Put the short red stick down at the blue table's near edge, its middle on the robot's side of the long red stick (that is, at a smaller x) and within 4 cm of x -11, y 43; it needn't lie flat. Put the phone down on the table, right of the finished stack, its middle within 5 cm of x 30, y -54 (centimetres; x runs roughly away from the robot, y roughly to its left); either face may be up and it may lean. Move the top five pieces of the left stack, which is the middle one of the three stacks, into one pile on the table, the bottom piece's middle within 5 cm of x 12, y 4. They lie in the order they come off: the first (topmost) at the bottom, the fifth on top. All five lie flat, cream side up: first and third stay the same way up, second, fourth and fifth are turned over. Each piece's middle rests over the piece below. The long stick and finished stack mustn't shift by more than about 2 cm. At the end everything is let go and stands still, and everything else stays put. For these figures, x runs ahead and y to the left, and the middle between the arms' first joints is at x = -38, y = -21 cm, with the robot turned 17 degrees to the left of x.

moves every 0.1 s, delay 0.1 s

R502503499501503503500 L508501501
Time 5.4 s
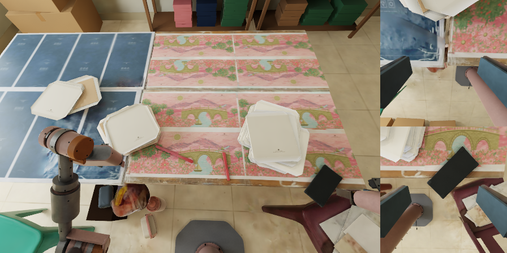C564 R628649261500595531600501497078e639650200 L420660289499600503600501500078e412641228

R501507497503506507500 L517502500
R504515494506512514492 L537503500500499498493
R507521491507518520492 L552505501500499497493
R510524489508521523491 L563506502500500497493
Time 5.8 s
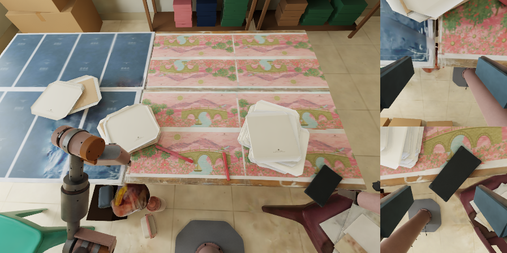C564 R630653261491592538597516484072e635653189 L430660290500600504600500502072e418641228

R510525488509521524493e466511430 L568506502500500497494
R510526488509522524491e460505433 L571505502500500497492e528497504
R510527487508522524493 L570505502500499497494e523495505
R510528487508522525492 L569506502500501497493
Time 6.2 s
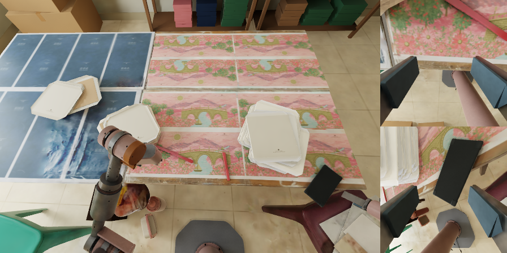C564 R635663257477579557578550462058e619657163 L458662291504600504600495504060e433640229

R509527489508522525493 L569506502500500497494
R508530491508521525492e463487459 L570507502500499497492e524491507
R506534493508521526494e470486462 L569508502500500497494e518488510
R500534497505514520500 L566511502500501498493
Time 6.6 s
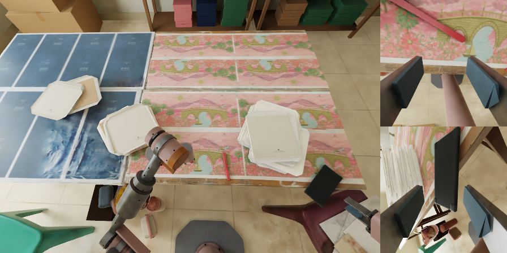C564 R640675253473560576541578453046e601654147 L487665292508600505599491506049e444637232

R497534502502509514500 L564513502500500498495
R495525505502506510500e499497489 L564517501499500498494e508482518
R494517505501503507500e509497484 L561520501499500498495e501475526
R493510502500500504500 L557520501500501498494
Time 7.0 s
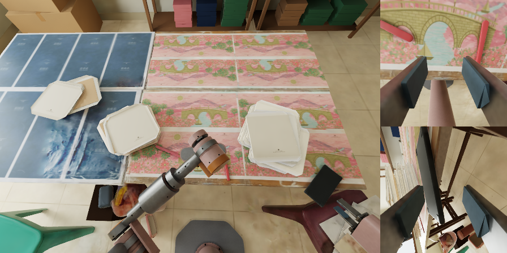C564 R640687254474551582519586452045e596652141 L515670292512599505599488507039e452629237

R496503500 L551521503500501499495
R497499501e513498485 L536516501e505469523
R496499501e517497481 L523509500
R495501500 L510505499
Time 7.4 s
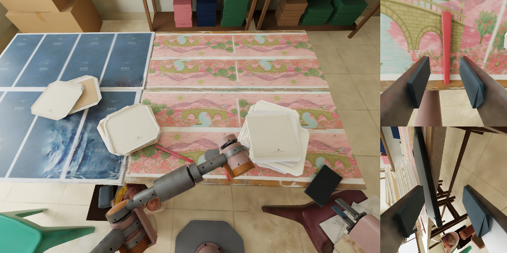C564 R641688254474550582517587453045e600651137 L533677293514599505599486506034e454618247

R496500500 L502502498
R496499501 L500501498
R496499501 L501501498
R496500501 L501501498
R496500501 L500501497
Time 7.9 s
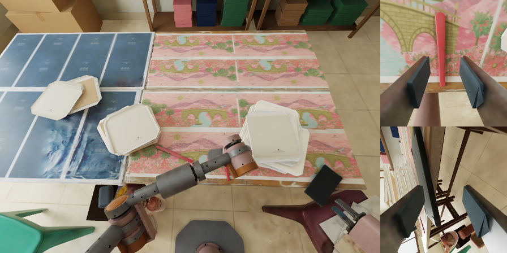C564 R640689254473550582517586453045e602651135 L535678294513599505599487506034e454614249

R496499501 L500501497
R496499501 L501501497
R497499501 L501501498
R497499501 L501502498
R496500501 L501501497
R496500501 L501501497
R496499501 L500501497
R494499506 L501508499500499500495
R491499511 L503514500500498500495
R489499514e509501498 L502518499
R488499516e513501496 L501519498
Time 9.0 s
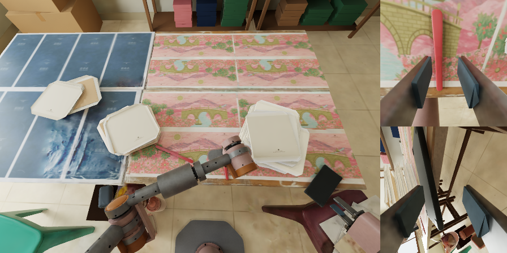C564 R639688256473550582516587453045e602651136 L535681295513599506599487508029e454614249

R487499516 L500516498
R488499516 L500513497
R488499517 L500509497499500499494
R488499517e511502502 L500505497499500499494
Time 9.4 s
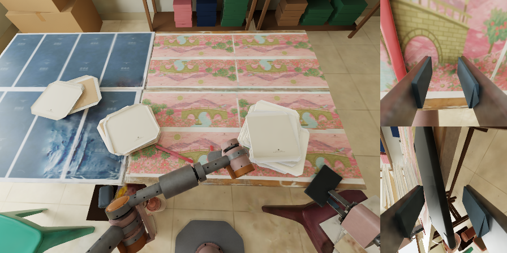C564 R636688263473550582517586453045e606652137 L535687295513599506599487508027e455615249

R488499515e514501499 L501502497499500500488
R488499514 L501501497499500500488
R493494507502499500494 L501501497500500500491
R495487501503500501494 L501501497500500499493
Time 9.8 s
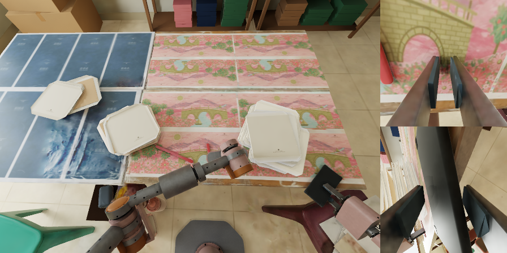C564 R633688269473550582517587453041e609653137 L535688295513599506599487508005e454615249

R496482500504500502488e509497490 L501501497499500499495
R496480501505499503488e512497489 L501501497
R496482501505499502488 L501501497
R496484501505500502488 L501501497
